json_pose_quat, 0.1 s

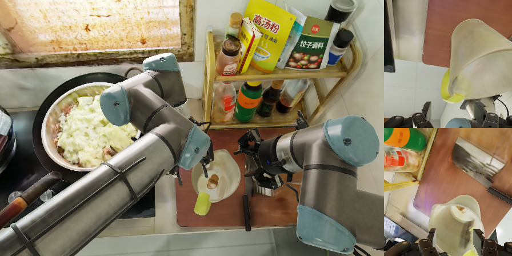R 345 -169 277, 21 34 -92, -86 -38 -34, 56. L 328 -40 226, -62 -21 -76, 24 -97 7, 65. Camera 134 -28 911, 45 -2 -90, -5 -100 0
{"right": {"position": [0.345, -0.169, 0.277], "rotation": [0.202, -0.830, 0.520, 0.001], "gripper": 0.056}, "left": {"position": [0.328, -0.040, 0.226], "rotation": [0.075, 0.932, 0.099, -0.339], "gripper": 0.065}}

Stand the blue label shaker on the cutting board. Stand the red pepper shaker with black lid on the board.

{"right": {"position": [0.345, -0.168, 0.277]}, "left": {"position": [0.330, -0.040, 0.232], "rotation": [0.077, 0.933, 0.098, -0.337]}}
